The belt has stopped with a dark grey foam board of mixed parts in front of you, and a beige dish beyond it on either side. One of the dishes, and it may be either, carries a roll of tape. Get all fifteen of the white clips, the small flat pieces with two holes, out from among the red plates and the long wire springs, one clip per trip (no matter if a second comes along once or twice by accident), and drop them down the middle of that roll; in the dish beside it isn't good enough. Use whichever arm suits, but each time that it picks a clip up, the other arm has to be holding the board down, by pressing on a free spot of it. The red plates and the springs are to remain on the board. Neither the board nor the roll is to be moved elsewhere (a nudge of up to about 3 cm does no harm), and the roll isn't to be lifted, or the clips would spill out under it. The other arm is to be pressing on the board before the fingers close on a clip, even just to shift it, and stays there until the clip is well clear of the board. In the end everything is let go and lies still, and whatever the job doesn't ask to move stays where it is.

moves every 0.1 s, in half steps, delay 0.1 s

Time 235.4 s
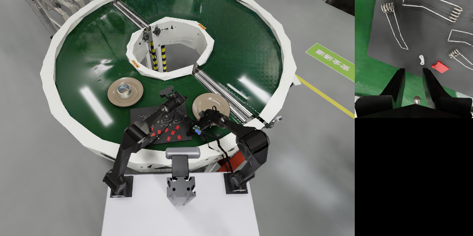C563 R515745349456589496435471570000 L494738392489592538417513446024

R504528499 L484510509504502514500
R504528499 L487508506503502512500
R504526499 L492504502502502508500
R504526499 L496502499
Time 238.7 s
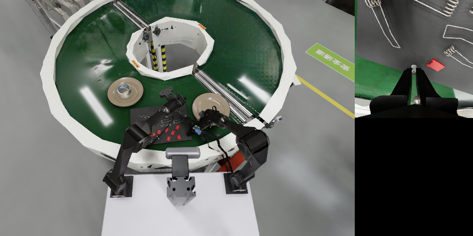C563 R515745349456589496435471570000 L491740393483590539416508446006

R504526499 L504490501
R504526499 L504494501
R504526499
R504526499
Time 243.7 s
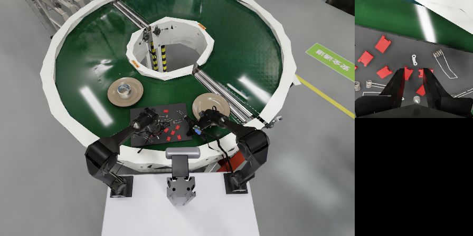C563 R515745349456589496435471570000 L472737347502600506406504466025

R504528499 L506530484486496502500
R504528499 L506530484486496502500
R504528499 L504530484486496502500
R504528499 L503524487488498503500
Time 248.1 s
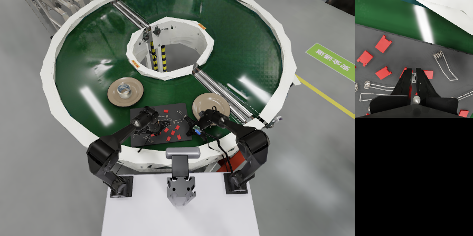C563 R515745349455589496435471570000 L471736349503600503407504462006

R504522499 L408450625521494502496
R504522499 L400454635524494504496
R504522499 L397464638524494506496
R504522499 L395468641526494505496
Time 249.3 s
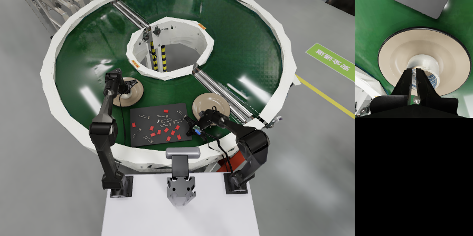C563 R515745349455589496435471570000 L425723412498593536414517452006

R504520499 L448470591534494501496
R504520499 L468470565532496502496
R504520499 L479466553532496502496
R504520499 L488458539527496501514
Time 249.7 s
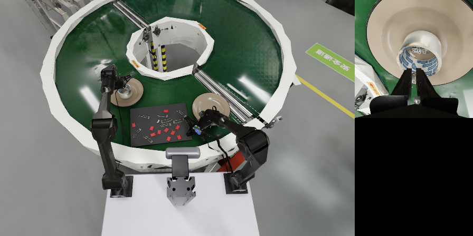C563 R515745349455589496435471570000 L418726422497590543415520451006

R504520499 L491454529523498500513
R504520499 L504454514516508504512
R504520499 L515454500510518506500
R504520499 L543458469505530509500
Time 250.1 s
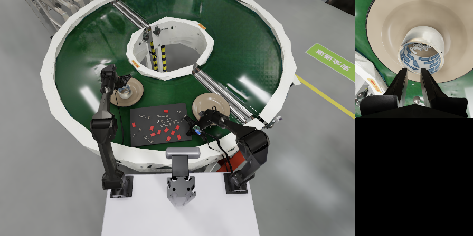C563 R515745349455589496435471570000 L418726423498590544414521453019

R504520499 L572460443499538511500
R504520499 L603466416497544511500
R504520499 L622474400494548510500
R504520499 L628488390491552511500
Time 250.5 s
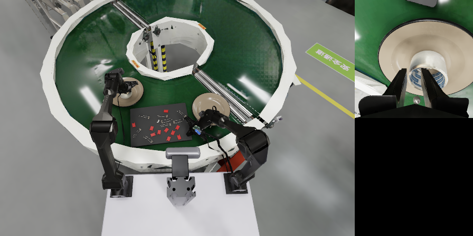C563 R515745349455589496435471570000 L429727411502594535406513470020

R504520499 L627498387489554511500
R504522499 L626512383487556512500
R504520499 L623522381485556512500
R504520499 L613532390485554512500
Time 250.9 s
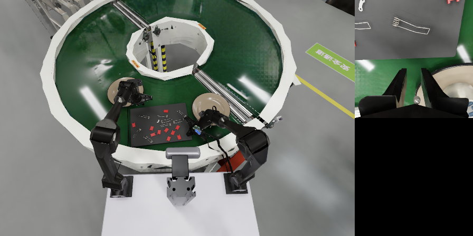C563 R515745349455589496435471570000 L450729389506597522400507499020

R504522499 L599538398485552512500
R504522499 L573538420485548512500
R504522499 L554536440487546512500
R504522499 L531526462490540509500
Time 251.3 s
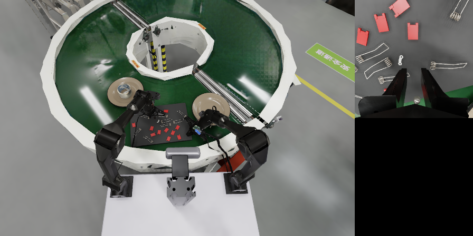C563 R515745349455589496435471570000 L466736372505600508404503527020

R504522499 L516524477490536509500
R504522499 L505518488493522506500
R504522499 L501508498499512504500
R504522499 L501502502
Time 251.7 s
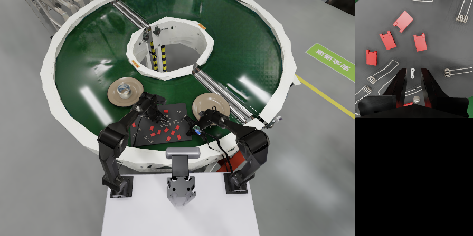C563 R515745349455589496435471570000 L469739368503600502410501543020

R504522499
R504524499 L501498504
R504524499
R504524499
R504524499
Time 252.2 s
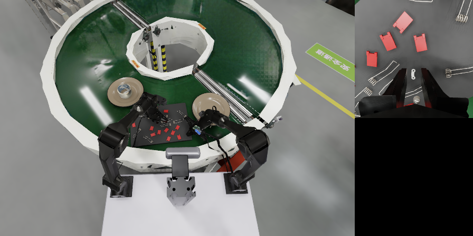C563 R515745349455589496435471570000 L469739368502600502410501544020

R504524499
R504524499
R504524499 L504510505498500501500
R504524499 L505518511
R504524499 L505526511496500501500
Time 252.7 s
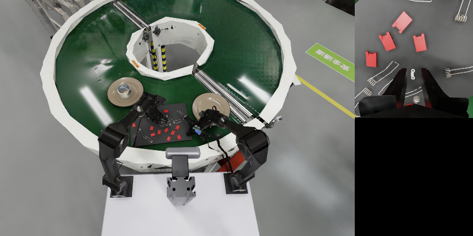C563 R515745349455589496435471570000 L469740368501600502411500545020

R504526499 L505530511
R504526499 L505528509
R504526499 L504526507
R504526499 L502524506
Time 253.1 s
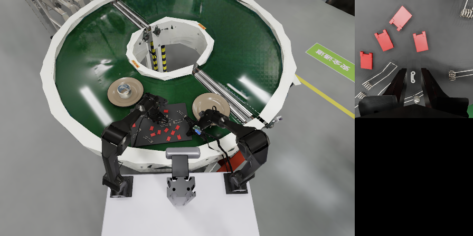C563 R515745349455589496435471570000 L470744370501600501411500545020

R504526499 L501526502
R504526499 L500526500
R504526499 L499526498
R504528499 L499522498496500501481
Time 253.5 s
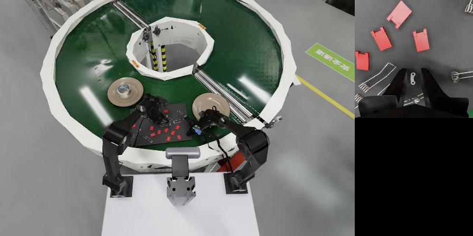C563 R515745349455589496435471570000 L470746370501600501411500545020

R504528499 L499522498498500501481
R504528499 L503520497496500499493
R504528499 L509520494
R504528499 L509520494
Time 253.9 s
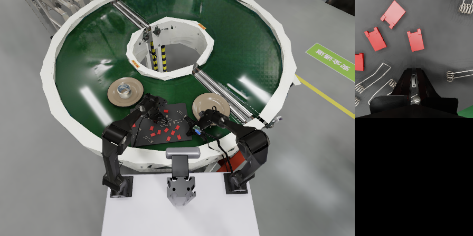C563 R515745349455589496435471570000 L469746371499600502411498546005

R504528499 L509520494
R504528499 L507480494501498496496
R504530499 L506442492505498495496
R504530499 L508446492503498495496
R504530499 L507456494
R504528499 L503472497
R504528499 L501482498
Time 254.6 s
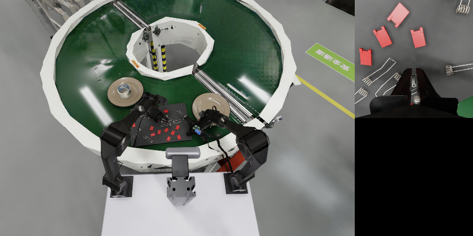C563 R515745349455589496435471570000 L470742370501600504411499546005

R504528499 L501484498
R504528499 L502484499
R504528499 L502486499
R504528499 L500490500
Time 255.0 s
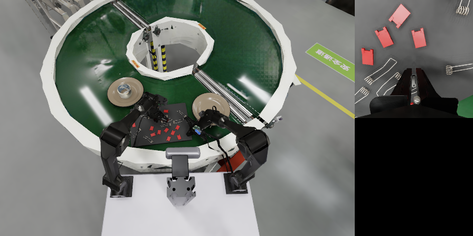C563 R515745349455589496435471570000 L470741370501600504411500546005

R504528499 L500494500
R504528499
R504526499
R504526499
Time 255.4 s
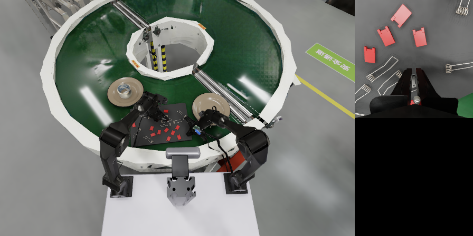C563 R515745349455589496435471570000 L470739370502600504411500545005

R504526499
R504526499 L491490511506496498496
R504526499 L482480519510490497496
R504526499 L455464548515484496496
R504526499 L432452570520480497496
R504526499 L403446601526476495496
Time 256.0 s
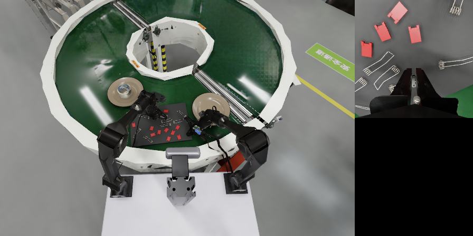C563 R515745349455589496435471570000 L467736373503600508408500540005

R504526499 L385444618528476496496
R504526499 L371448628529476498496
R504526499 L368458631529476498496
R504526499 L368472631527474499496
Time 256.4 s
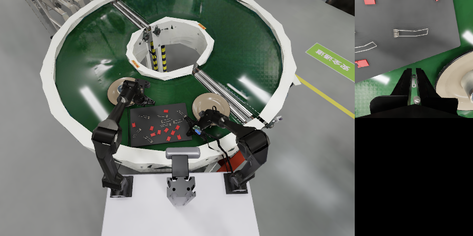C563 R515745349455589496435471570000 L449726392504597523403499524005

R504524499 L368476631529474498496
R504524499 L379480624529476498496
R504524499 L389484617531476498496
R504524499 L413490598531478498496
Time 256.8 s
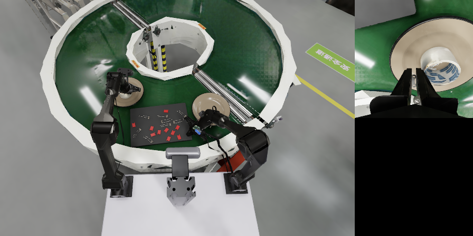C563 R515745349455589496435471570000 L428724411501594534400498508005

R504524499 L432492585532480495496
R504524499 L457492564530482496496
R504524499 L472488551530484496496
R504524499 L485480537525490499514
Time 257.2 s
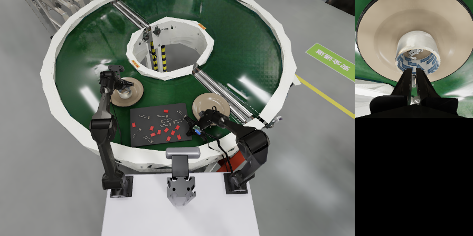C563 R515745349455589496435471570000 L418727421498591542400500496005

R504524499 L491474527519494501513
R504524499 L493466506513498501540
R504524499 L495464489507498502540
R504524499 L498466447501500502530
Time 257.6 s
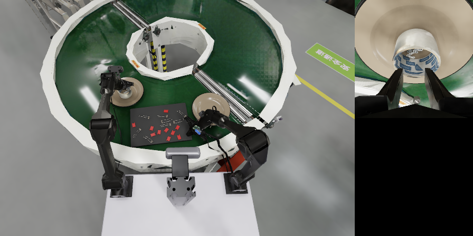C563 R515745349455589496435471570000 L417729421498590544400501493040

R504524499 L500470409494500502510
R504524499 L501478369490500501500
R504524499 L501486346488500501500
R504524499 L503492344486500502500
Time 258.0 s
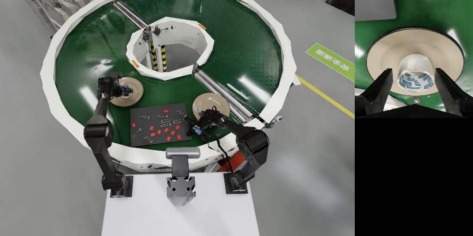C563 R515745349455589496435471570000 L418726403499594535400501492060

R504524499 L501496352486500502500
R504524499 L499496382486500502500
R504524499 L498498403484500500500
R504524499 L496500439485502500500
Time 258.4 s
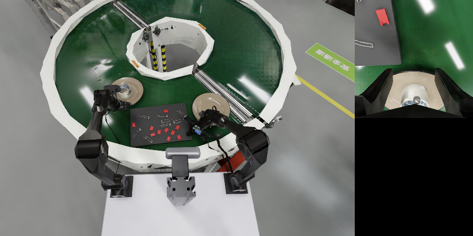C563 R515745349455589496435471570000 L420724378499597526400501492060

R504524499 L495504460486502502500
R504524499 L495508483490502503500
R504524499 L496510495
R504524499 L495510504
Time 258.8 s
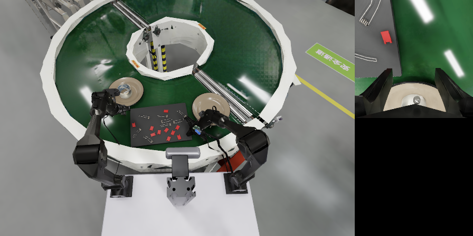C563 R515745349455589496435471570000 L420723371500598519400501492060

R504524499 L495508505
R504524499 L496508507
R504524499 L496508507
R504524499 L496508507
R504524499 L496508507
R504524499 L498506507
R504524499 L499504504
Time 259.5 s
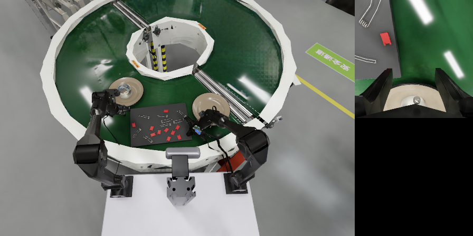C563 R515745349455589496435471570000 L420723371499598518400501492060

R504524499
R504524499
R504524499
R504524499
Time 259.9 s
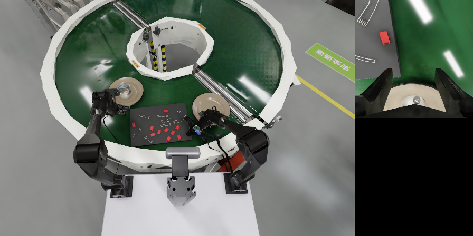C563 R515745349455589496435471570000 L419723371499598519400500492060

R504526499
R504514499
R504502499
R514476492499500498500
R525450485
R547428468502498501540
R568418454502498501540
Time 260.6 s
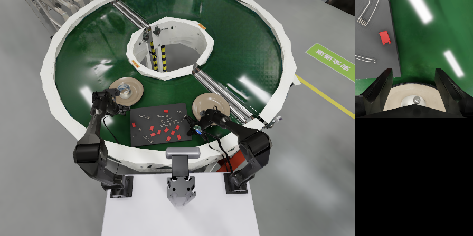C563 R516740348455589497436470571005 L420723371499598519400500492060

R585432437502500501540
R592452421500500500529
R586476414500498500515
R576490415500498500505
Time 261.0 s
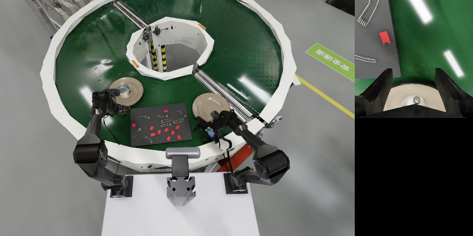C563 R528727339453588501437466570057 L420723371499598519400500492060

R559504428500498500500
R544510440
R529514461498498499500
R520516474
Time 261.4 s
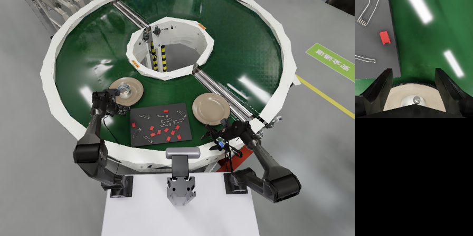C563 R537724328451587503437463568059 L420723371499598519400500492060

R512518484
R508518492494498500500
R505518495491500498500
R503516495491500498500
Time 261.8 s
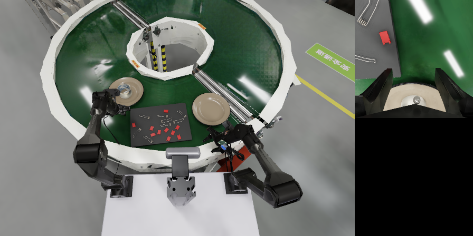C563 R538724326451587504437462567059 L420723371499598519400500492060

R503514495491500498500
R503516495491500498500
R501514496492500500500
R501512498
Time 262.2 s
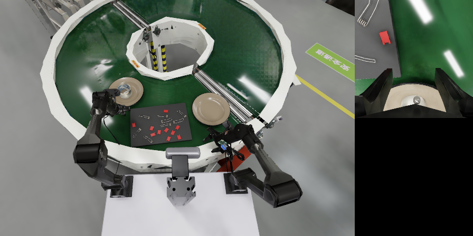C563 R539725325451587503437462568059 L420723371499598519400500492060

R500506500
hold
hold
hold
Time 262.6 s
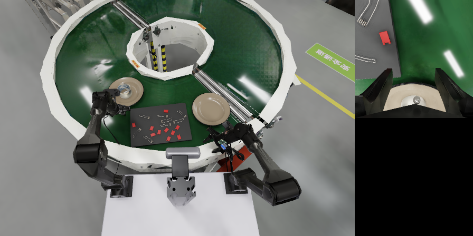C563 R539726325452588501437464568059 L420724371499598519400500492060

hold
hold
hold
hold
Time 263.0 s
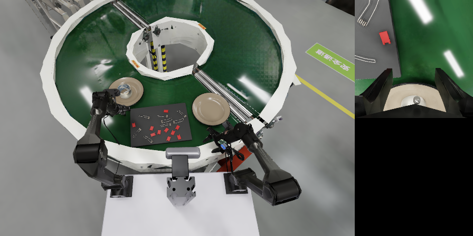C563 R539726325451587501437464568059 L420724371499598519400500492060

hold
hold
hold
hold
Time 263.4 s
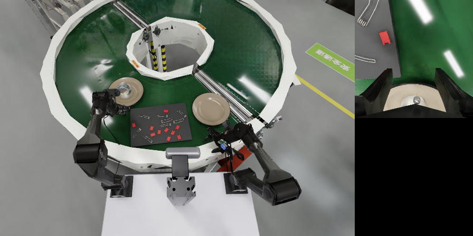C563 R539726325451587501437464568059 L420724371499598519400500492060

hold
hold
hold
hold
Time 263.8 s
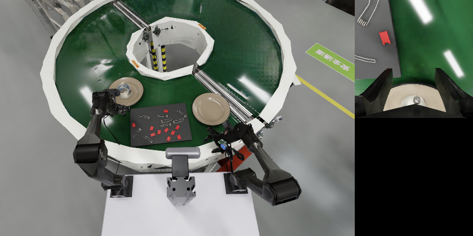C563 R539726325451587501437464568059 L420724371499598519400500492060

hold
hold
hold
hold
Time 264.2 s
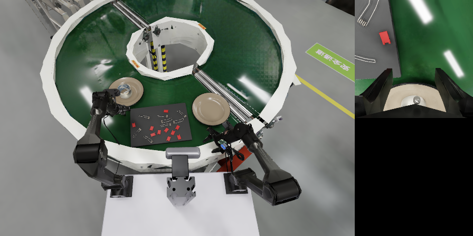C563 R539726325451587501437464568059 L420724371499598519400500492060

done
